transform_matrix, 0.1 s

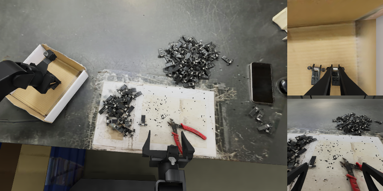R 439 -226 82, 93 0 -37, 0 -100 -1, 99. L 635 194 21, 26 -18 -95, -57 -82 0, 14. Camera 408 -160 600, 29 1 -96, 3 -100 -1
right matrix: 0.371 -0.001 0.929 0.439 -0.009 -1.000 0.002 -0.226 0.929 -0.009 -0.371 0.082; gripper: 0.099
left matrix: 0.780 -0.568 0.263 0.635 -0.538 -0.823 -0.181 0.194 0.319 0.000 -0.948 0.021; gripper: 0.014

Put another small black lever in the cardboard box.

left matrix: 0.776 -0.571 0.267 0.636 -0.542 -0.821 -0.181 0.193 0.323 -0.005 -0.946 0.025; gripper: 0.000
